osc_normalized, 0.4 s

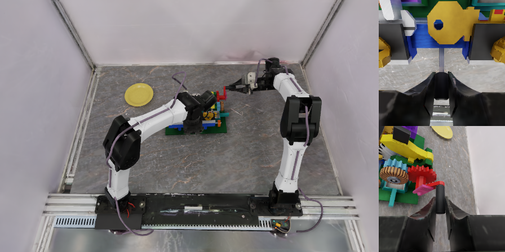R 481 -152 146, 9 97 -24, 86 5 51, 15. L 285 20 99, 31 2 -95, 5 -100 0, 19. Camera -160 0 962, 48 4 -88, 2 -100 -3

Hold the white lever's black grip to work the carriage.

[0.041, 0.003, -0.061, 0.005, -0.006, 0.000, 1.00, -0.008, 0.003, -0.006, 0.007, 0.003, 0.000, 1.00]
